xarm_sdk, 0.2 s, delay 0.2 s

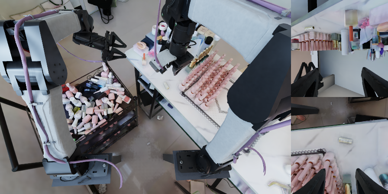R 340 -125 269, -6 -3 -100, 86 51 -7, 40. L 468 79 242, 3 -89 -46, 100 3 2, 57. Camera 41 5 665, 41 -4 -91, -4 -100 3
right.set_servo_cartesian([340.4, -125.5, 269.3, -176.1, -0.5, 120.8])
right.set_gripper_position(376)
left.set_servo_cartesian([468.2, 78.7, 241.9, 177.6, 62.7, 89.4])
left.set_gripper_position(540)

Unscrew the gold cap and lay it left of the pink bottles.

right.set_servo_cartesian([349.9, -121.0, 278.2, -179.2, -0.2, 121.3])
right.set_gripper_position(377)
left.set_servo_cartesian([468.2, 78.9, 237.9, 179.0, 62.6, 90.7])
left.set_gripper_position(549)
